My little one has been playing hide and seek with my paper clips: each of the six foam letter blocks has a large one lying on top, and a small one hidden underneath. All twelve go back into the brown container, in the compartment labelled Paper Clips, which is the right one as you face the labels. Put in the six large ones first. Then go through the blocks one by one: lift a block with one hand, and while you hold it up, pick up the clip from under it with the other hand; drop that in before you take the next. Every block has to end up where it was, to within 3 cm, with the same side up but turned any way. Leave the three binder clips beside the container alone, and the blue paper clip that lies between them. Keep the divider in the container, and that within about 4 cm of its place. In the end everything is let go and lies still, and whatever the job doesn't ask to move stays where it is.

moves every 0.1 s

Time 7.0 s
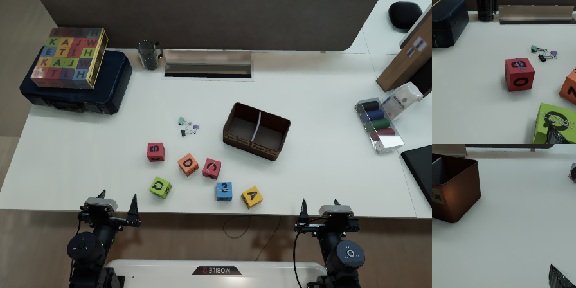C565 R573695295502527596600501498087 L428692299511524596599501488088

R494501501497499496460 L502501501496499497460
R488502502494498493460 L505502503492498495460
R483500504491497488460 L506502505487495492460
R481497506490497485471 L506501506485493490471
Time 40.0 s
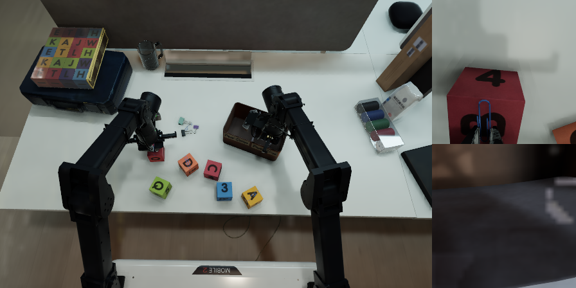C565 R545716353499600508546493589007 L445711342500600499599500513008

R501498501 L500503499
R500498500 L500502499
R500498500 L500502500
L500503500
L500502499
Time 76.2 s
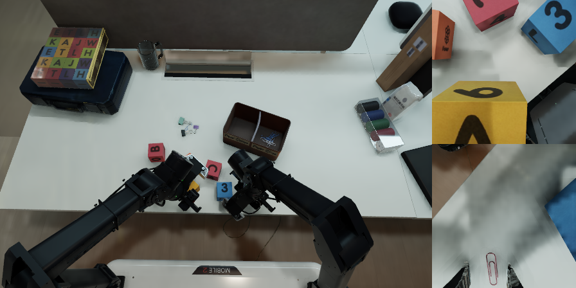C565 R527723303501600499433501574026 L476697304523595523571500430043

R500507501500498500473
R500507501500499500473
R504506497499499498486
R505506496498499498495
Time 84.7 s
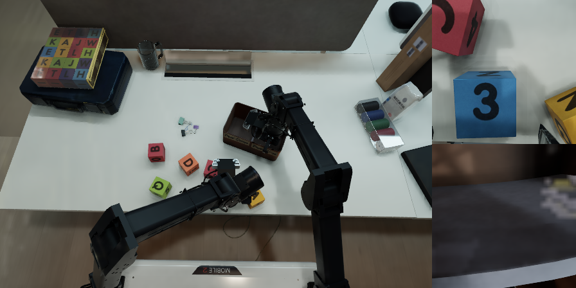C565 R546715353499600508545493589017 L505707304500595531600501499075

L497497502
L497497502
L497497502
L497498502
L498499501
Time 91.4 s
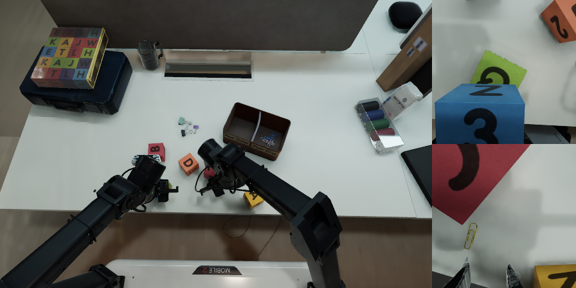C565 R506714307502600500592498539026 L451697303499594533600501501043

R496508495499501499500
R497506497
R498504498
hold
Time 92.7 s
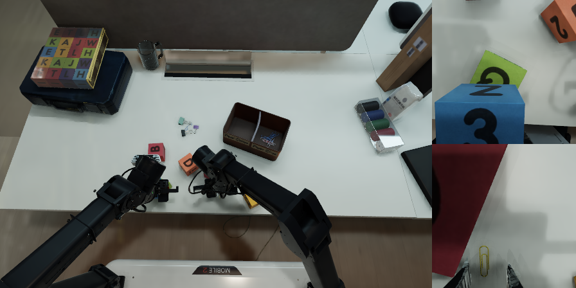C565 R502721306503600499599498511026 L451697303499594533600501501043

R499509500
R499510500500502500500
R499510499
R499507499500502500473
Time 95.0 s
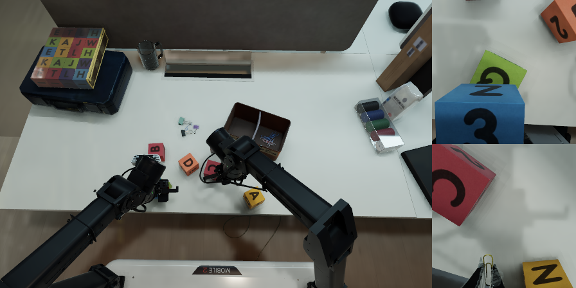C565 R508704314494599510595503530005 L451697303499594533600501501043

R525486527507487499495 L508501500
R524487527507487499495 L516502501
R525487528507487498495 L526503502
R524486529507487498495 L531502504
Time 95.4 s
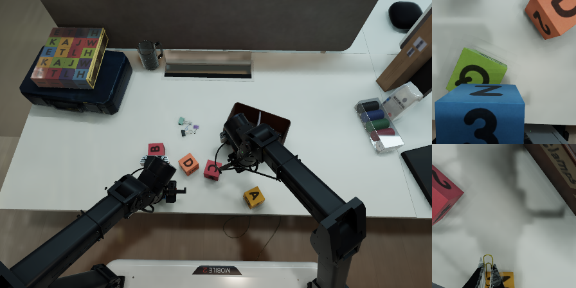C565 R518699325492598516589500545005 L458698303499595532600501499043

R525487528506486497495 L533502504
R525489527504487496495 L533503505
R525491526502487495495 L533503505
R525492526501487495495 L533503504
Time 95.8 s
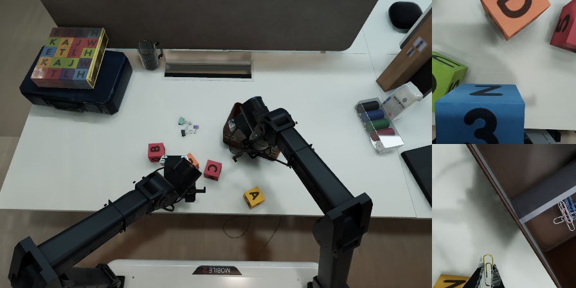C565 R527694336493598520581494558005 L471700304499595532600501499043

R526491525501487495495 L533503504
R526492525500487495495 L532503503
R526493524499487495495 L532503503
R526496524498487495495 L532503502
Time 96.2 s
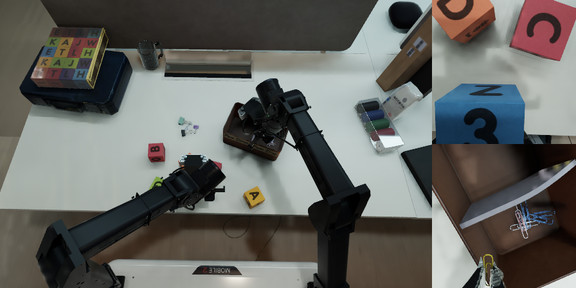C565 R537691346495598520572489568005 L484701305500595533600500499043

R524506522497486495495 L531504502
R522515520496486496495 L531504502
R515527513495486496495 L530507502
R510533507495487497495 L530510502
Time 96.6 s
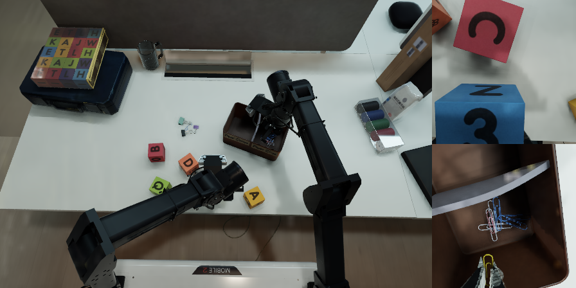C565 R544696353498599516562489578005 L496703306500595533600500499043

R503532503496488498495 L524515502
R500529503498489499495 L517516501
R499524502498491499495 L512515502
R500514502499494500495 L508508502
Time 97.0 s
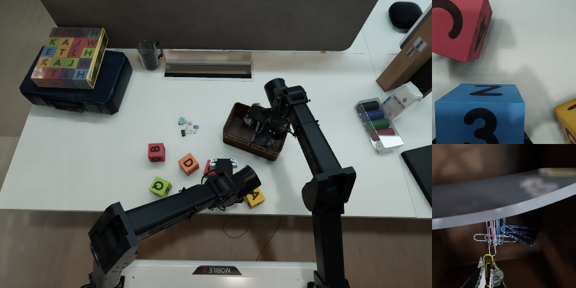C565 R545707353499599510550492586005 L504709306499595532600502500043

R500511501500496500495 L504507502
R500511501 L502508502
R500510501500498500495 L501510502
R500506502 L499510501
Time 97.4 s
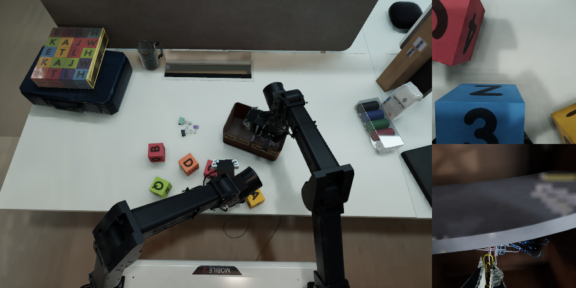C565 R545712353499600509548493588005 L505712306499595532600501500043

R500506502 L499509501
R500508501500498500495 L500508501
R500508501 L500509501
R500509500 L499508501
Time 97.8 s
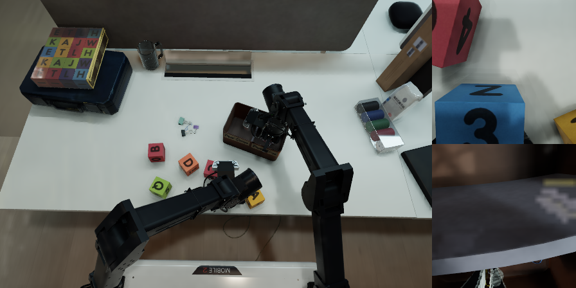C565 R545714353499600509547493588005 L505715306499595532600501500043

R500506501 L499505500
R500502501 L499502501
L499501501
L499501501
L498501501
hold
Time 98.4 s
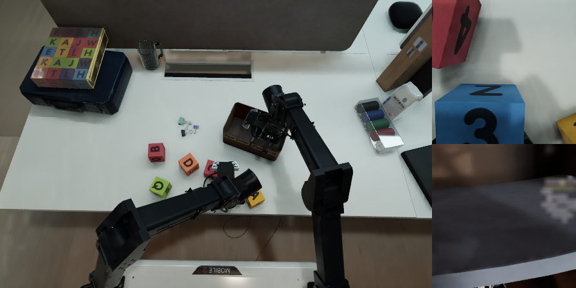C565 R545715353499600509546492588005 L505716306499595533600501500043

R500500500500499500514 L499500500501500500534
R501499500500499500513 L499500500500500500534
R501499500500500500510 L500492499500501500522
L500484500
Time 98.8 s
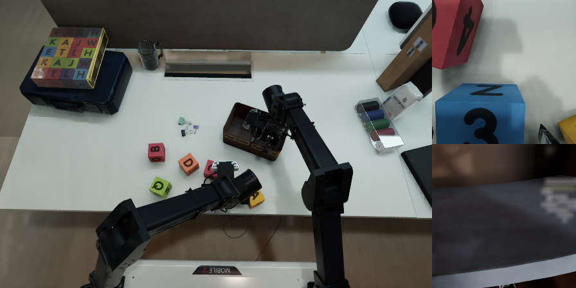C565 R545715353499600509546492589017 L505715306498594533600502500076

L498473502500505500500
L496466505500508500500
L491471514500510500500
L486480520499511500500
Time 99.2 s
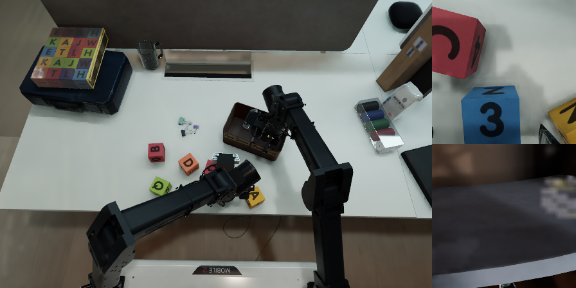C565 R545715353499600509546492589017 L503705310501594534600502492076

L484492523498511500492
L486497520499510499492
L491499516500509499495
L497499509500506498500
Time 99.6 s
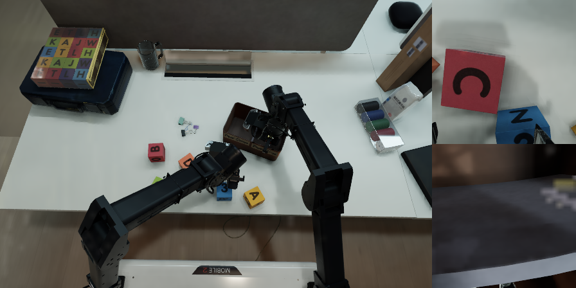C565 R546715353499600509546493589017 L497705318503595533599503483069

L498500508500505498500
L498501507500505498500
L497501508500505499500
L497500507500504499500
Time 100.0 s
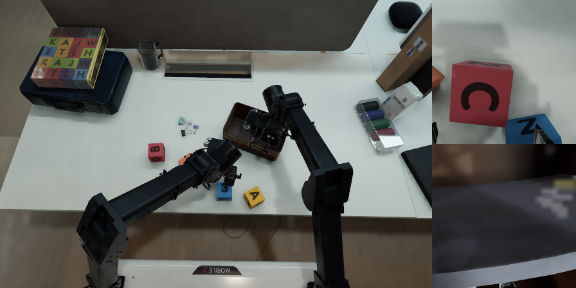C565 R546715353499600509546493589017 L496706321505594533598502479069

L498500506500504498500
L498501506499503498500
L498501506499503499500
L499500505500503499500
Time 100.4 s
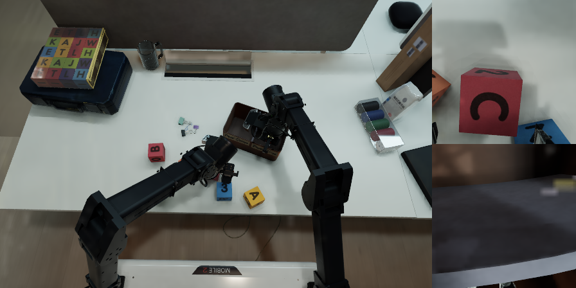C565 R546715353499600509546493589017 L494706323506595532597502476069

L501500503500503499500
L502500501
L502500500
L502500500
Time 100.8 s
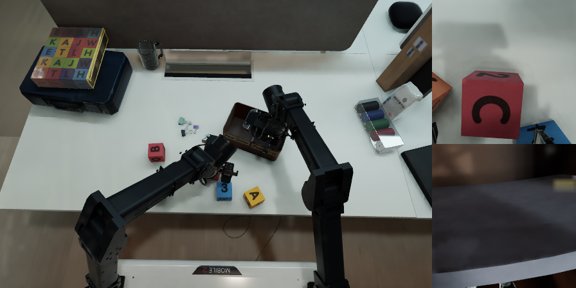C565 R546715353499600509546493589017 L494706324506594532597502475069

L502500500
L502500500
hold
hold
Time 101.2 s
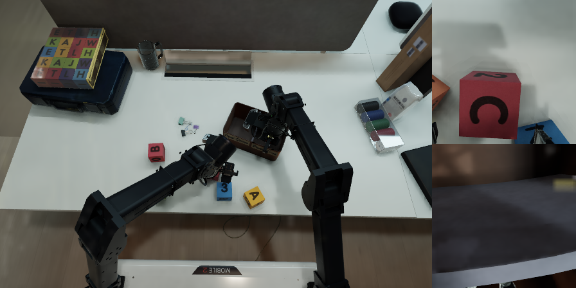C565 R546715353499600509546493589017 L495706323507595532597501474069

hold
hold
L501508501500503499500
L502513502500506499500
L503515502500507500500
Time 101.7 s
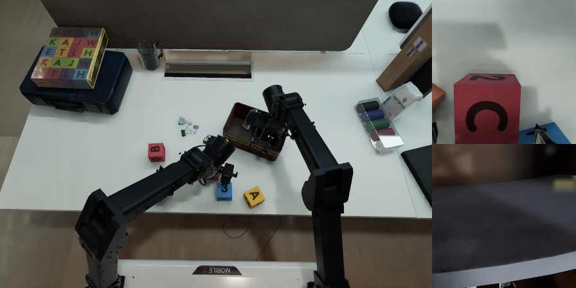C565 R546715353499600509546493589017 L495709324509595531595501470069

L503512502500505500500
L502510501
L501508501
L501508501
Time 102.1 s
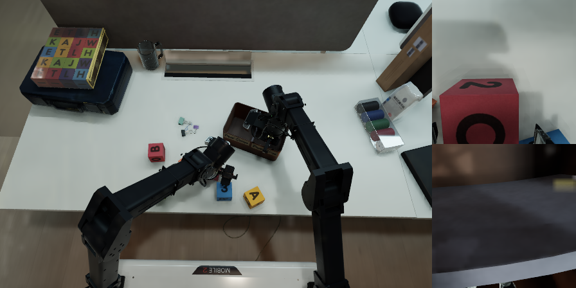C565 R546715353499600509546493589017 L495712324510595531594500467069

L501508501
L501507501
L500504501
hold
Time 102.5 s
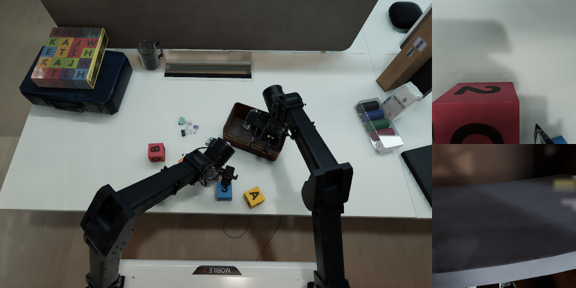C565 R546715353499600509546493589017 L496715325510595531594500467069

L500500500500500500471
L500500499500500500471
L500500499500500500483
hold
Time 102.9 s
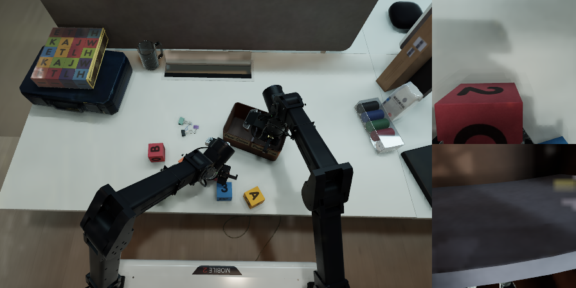C565 R546715353499600509546493589017 L496715325510595531594500467044

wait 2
L500492500500500500506
L500483500
L499472499
L498463499
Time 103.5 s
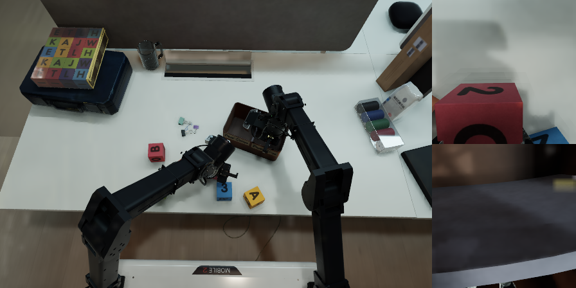C565 R546715353499600509546493589017 L496709325510595531594501467044

R498493499 L492463497
R496485498 L486465495
R492475496502502501500 L478472492
R490469494504504502500 L473476490
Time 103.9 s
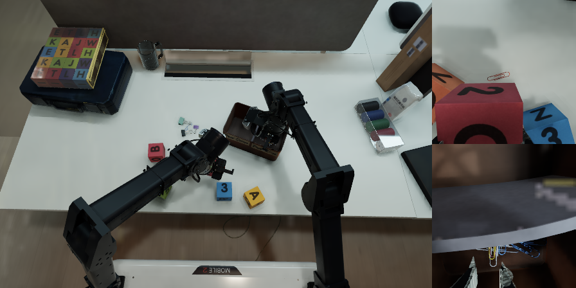C565 R544709353498599511547492588017 L490697323511594531595500467044

R489465494505505503510 L469485488
R490464495505506503510 L467491487
R490466493504506502506 L466494488
R488467492503506502500 L467494489
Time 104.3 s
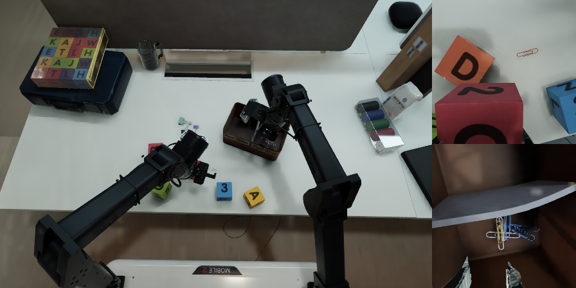C565 R540696351496598517553488584026 L478694318510595530595500468044

R483471489502506502500 L468496489
R480475487502506502500 L469496489
R475488483501506502500 L469496489
R472498482501506502500 L469496489
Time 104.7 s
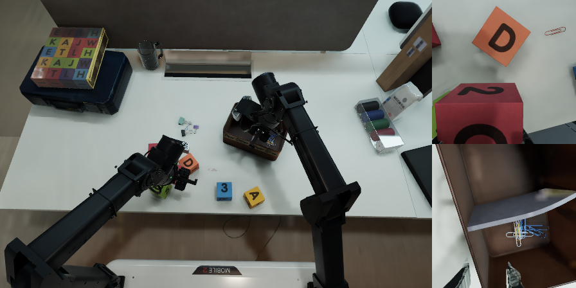C565 R532688345494598519558488581026 L465693313510595531595500468044

R472509484500507502500 L471497490
R472514487500507502500 L474499491
R474517488499507502500 L480502493
R474517488499507502500 L485504494
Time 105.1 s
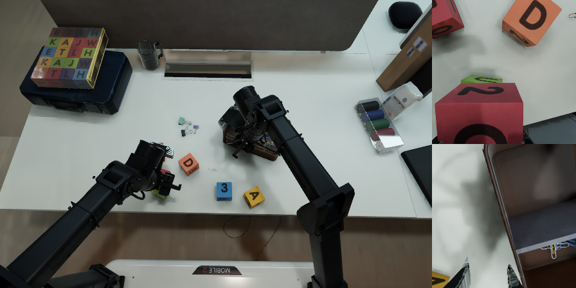C565 R521694339493598516564492577026 L456693310510595531595500468044

R474517488498507501500 L490504497
R474516487497506500500 L493504499
R473519487495506499500 L495504500
R474523486494506498500 L495504499
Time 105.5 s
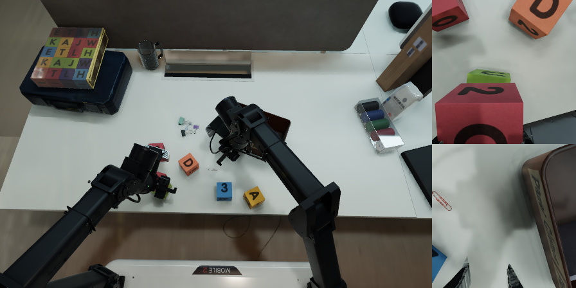C565 R511700334494599512568496573026 L453695309510595530594500467044

R475523484493507497500 L496503500
R475521484493507496500 L496503500
R485514490496505497500 L498501501
R488514490496504496500
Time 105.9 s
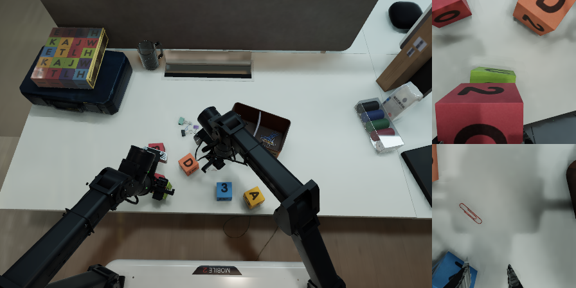C565 R503706329497600505573498569026 L451696308511595530594500467044

R488513492496504497500
R488517490495504496500
R492513491496503497500
R494510495498502498500
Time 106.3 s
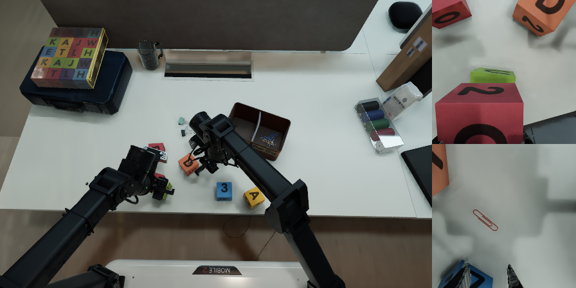C565 R499710326500600501575499566026 L451696308511595531594500467044

R496510497
R495512497499501498500
R494512496
R495510497
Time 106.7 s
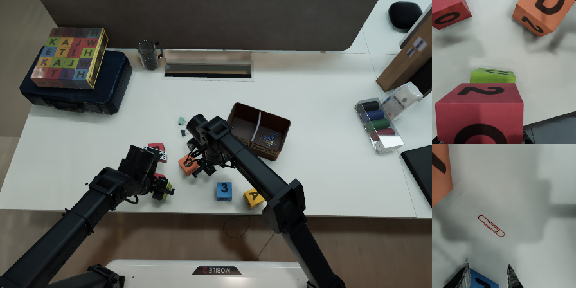C565 R497713325501600500576499565026 L452696308511594531594500467044

R496509498500501498500
R496510498
R497510498
R498507499
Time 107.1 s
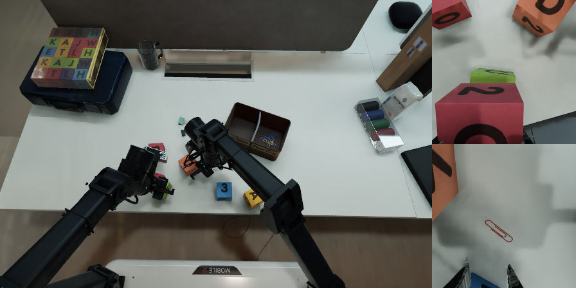C565 R496714324501600499576499565026 L451696308511594531594500467044

R499505500
R500504500
R500504500
R500504500
R500504500
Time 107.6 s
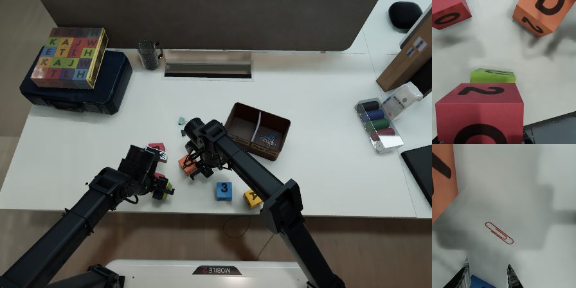C565 R496715324502600499576499565026 L452696308511594531594500467044

R500502500
hold
hold
hold
R500500500499478500500
